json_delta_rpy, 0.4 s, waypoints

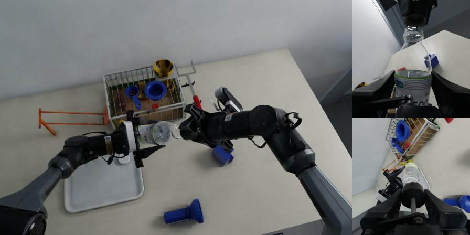R 330 -133 273, 38 58 -73, -46 -56 -69, 46. L 378 -52 190, 11 -97 -22, -89 1 -46, 69. Camera 68 -40 864, 46 -10 -88, -21 -98 0

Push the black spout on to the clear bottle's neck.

{"right": {"position": {"x": 1.9, "y": 6.6, "z": 1.6}, "rotation": {"roll": 0.4, "pitch": -0.9, "yaw": 0.2}, "grip": 0.30}, "left": {"position": {"x": -0.2, "y": -0.1, "z": -0.2}, "grip": 0.55}}
